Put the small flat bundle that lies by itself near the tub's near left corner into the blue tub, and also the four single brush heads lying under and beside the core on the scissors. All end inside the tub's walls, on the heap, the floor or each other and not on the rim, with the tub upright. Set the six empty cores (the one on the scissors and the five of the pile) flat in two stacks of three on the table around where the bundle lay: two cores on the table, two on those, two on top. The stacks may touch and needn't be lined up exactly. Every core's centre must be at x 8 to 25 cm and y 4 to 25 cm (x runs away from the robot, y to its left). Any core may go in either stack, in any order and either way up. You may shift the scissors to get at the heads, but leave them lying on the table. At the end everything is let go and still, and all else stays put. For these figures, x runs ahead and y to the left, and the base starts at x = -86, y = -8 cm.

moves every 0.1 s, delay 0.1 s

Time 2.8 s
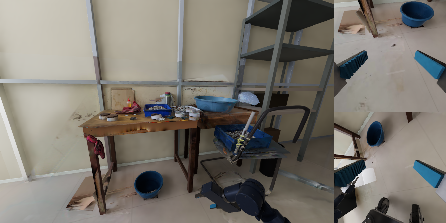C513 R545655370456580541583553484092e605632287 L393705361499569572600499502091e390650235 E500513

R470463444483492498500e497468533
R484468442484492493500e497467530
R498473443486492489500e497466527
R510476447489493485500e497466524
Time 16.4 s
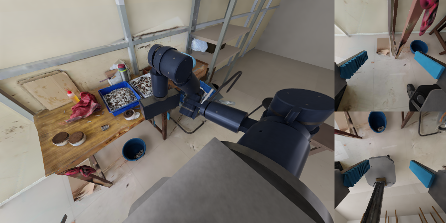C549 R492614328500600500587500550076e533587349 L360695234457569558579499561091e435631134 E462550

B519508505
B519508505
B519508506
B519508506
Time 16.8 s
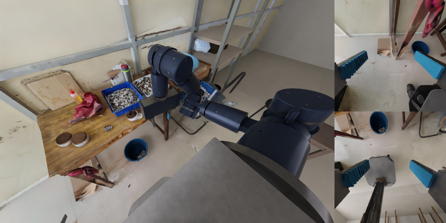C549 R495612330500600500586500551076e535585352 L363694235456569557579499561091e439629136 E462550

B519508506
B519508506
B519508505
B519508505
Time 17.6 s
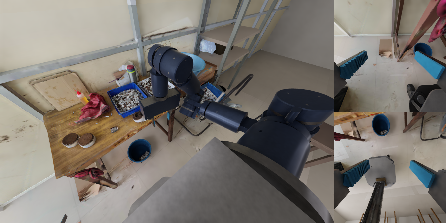C549 R492612327500600500586500551076e532585349 L361693231456569557579499562091e438629133 E462550

B519508505
B519508505
B519508505
B519508506
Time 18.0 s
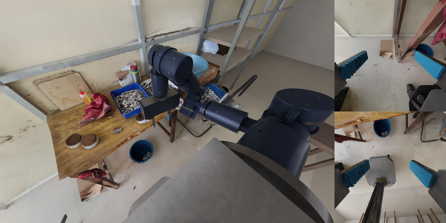C549 R492611329500600500586500551076e532583351 L361692233456569557578499562091e438628134 E462550

B519508506
B519508506
B519508506
B519508505
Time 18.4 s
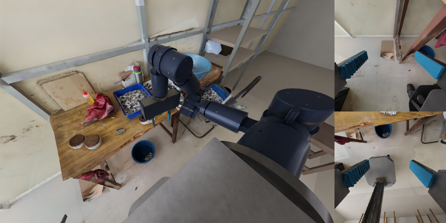C550 R493612327500600500586500551076e533585349 L361693232456569557579499562091e438629133 E462550

B519508505
B519508505
B519508506
B519508506
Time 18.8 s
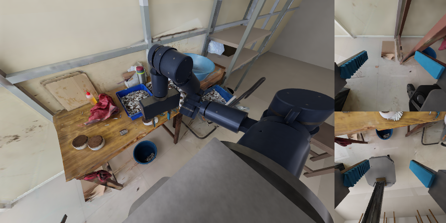C549 R493611328500600500586500551076e533584350 L362693232456569557578499562091e439628133 E462550

B519508506
B519508506
B519508505
B519508505
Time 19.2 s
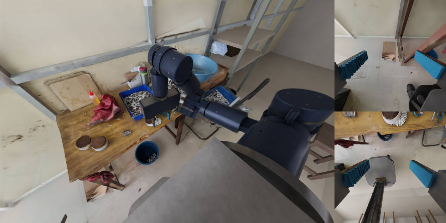C549 R494612328500600500586500551076e534585350 L363693232456569557578499562091e440629133 E462550

B519508505
B519508506
B519508506
B519508506
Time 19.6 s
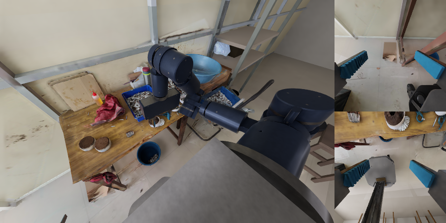C549 R491610324500600500585500552076e531583347 L361691226455569556578499563091e439627129 E462550

B519508506
B519508505
B519508505
B519508505
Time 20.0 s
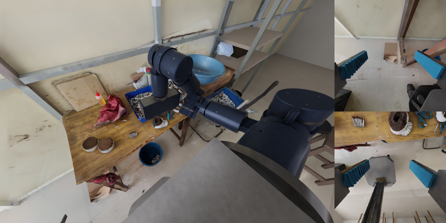C549 R493613329500600500586500551076e533586351 L362695233456569557578499562091e439630135 E462550

B519508506
B519508506
B519508506
B519508505
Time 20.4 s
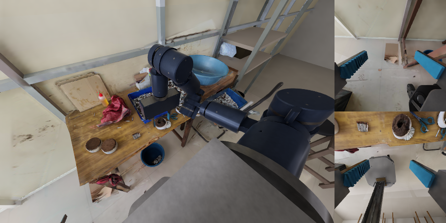C549 R495611328500600500586500551076e535584350 L364693232456569557578499562091e441628133 E462550

B519508505
B519508505
B519508506
B519508506
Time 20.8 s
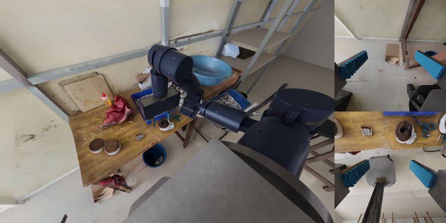C549 R495613327500600500586500552076e535586349 L365694230456569557578499562091e442630132 E462550

B520508506
B520508506
B520508505
B519508505
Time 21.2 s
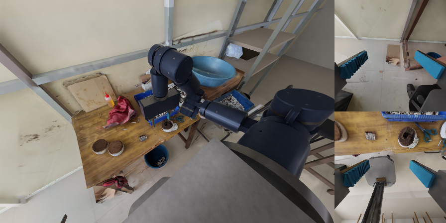C549 R488614331500600500586500551076e528586352 L357695234456569557578499562091e434631136 E462550

B519508505
B519508506
B519508506
B519508506
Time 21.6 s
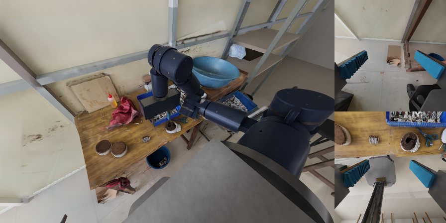C550 R495613328500600500586500552076e535585350 L365694231456569557578499563091e442630133 E462550

B519508506
B519508505
B519508505
B519508505
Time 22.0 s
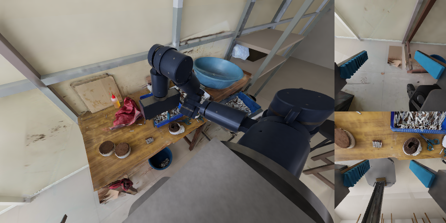C549 R493611327500600500586500551076e533584349 L361693232456569557579499562091e438628133 E462550

B519508506
B519508506
B515506504
B510504502
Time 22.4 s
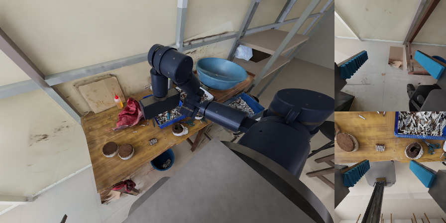C549 R493614329500600500586500552076e533586351 L363695232456569557578499562091e441631134 E462550

B506502501
hold
hold
hold
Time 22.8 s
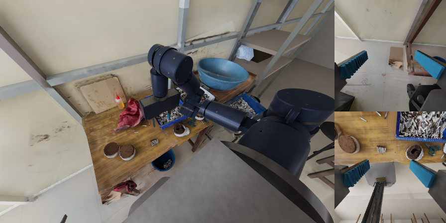C549 R495611327500600500585500552076e535584348 L365692229455569557578499563091e443628131 E462550

hold
R496508498e501504499
R486532495498501499500e506516496
R477560493497500499500e512529491
R476580493498498500500e516538488
R480587495501496500500e518539485
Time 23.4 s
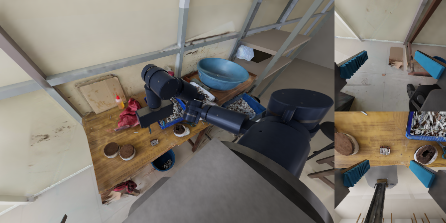C549 R488629324500600498585501553076e538591346 L365692229455569557578499563091e443628131 E462550

R488578497503495500500e516532485
R495551497502496500500e511520490
R499520499e505508496
R500503500
